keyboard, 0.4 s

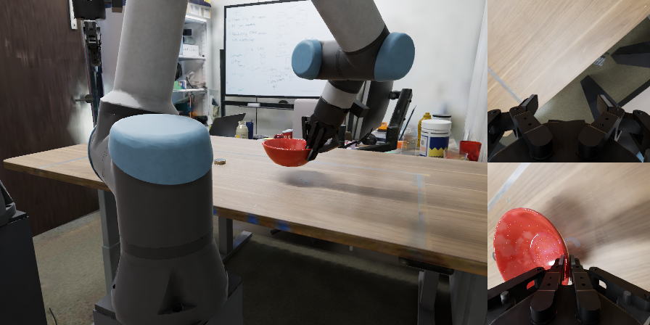R 173 201 862, -28 89 36, 55 45 -70, 7. L -382 -23 923, 1 100 3, 34 2 -94, 85. Camera 287, 0 25 97, 100 0 0

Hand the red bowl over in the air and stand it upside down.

R> a23 r4 w10 i3 q2 j3 x7
